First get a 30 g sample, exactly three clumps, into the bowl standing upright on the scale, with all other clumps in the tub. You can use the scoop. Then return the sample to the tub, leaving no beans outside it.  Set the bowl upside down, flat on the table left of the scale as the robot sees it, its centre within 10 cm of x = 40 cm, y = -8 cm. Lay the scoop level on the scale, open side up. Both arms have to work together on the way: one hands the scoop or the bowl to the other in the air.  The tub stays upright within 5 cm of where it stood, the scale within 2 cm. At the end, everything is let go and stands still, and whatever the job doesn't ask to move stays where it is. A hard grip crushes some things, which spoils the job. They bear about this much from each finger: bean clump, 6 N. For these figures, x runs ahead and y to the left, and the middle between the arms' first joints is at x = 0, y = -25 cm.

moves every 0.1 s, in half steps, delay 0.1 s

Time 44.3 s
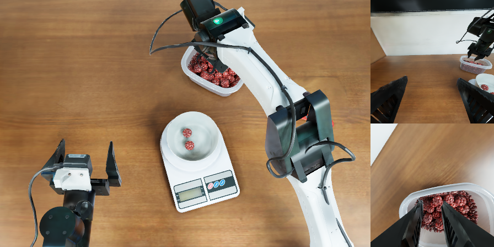C571 R519710369511592537573518434029 L451683302500511599600502500095

R503526495495500497500
R501506498
hold
hold
R501500498500500500491
R501500498500500500491
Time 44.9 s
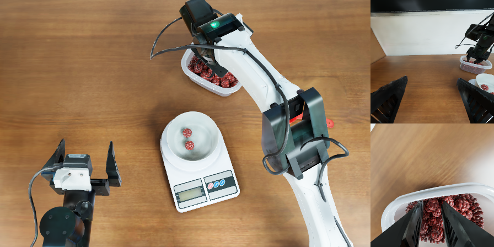C571 R520715368512593534573515433027 L451683302500511599600502500095

R501500498500500500495
hold
hold
hold
R499488502503500499500
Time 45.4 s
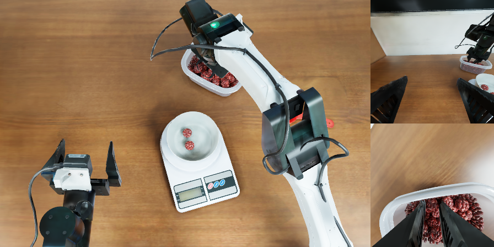C571 R520715368513593534573514433021 L451683302500511599600502500095

R498476503504500500500
R500452504508500502500
R500430504513500505500
R498402499515500506500
R498376496518500508500
R492370482517500507500
R486376464515500506500
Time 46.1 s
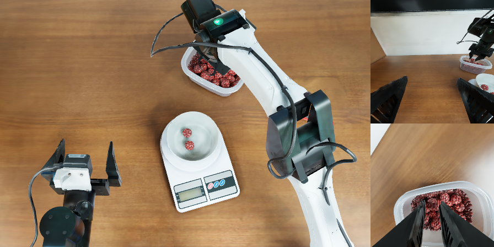C571 R520707367511593536573517433021 L451683302500511599600502500095

R484410468510500506500
R484442479507500504500
R493468492
R498476496
R497474498505502503500
